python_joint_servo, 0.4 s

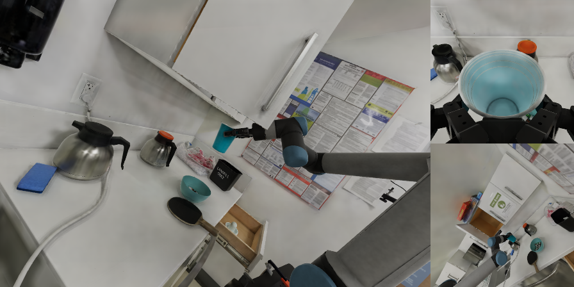R joints -196 -96 122 -157 -57 -31, 575 110 382, 69 36 -63, 46 -89 0, 82. Camera 55 654 433, 71 -69 -15, -53 -66 52
arm.servo_j([-3.428, -1.679, 2.129, -2.748, -0.999, -0.542])
arm.gripper.move(0.082)

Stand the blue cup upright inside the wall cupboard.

arm.servo_j([-3.453, -1.712, 2.141, -2.725, -0.956, -0.580])
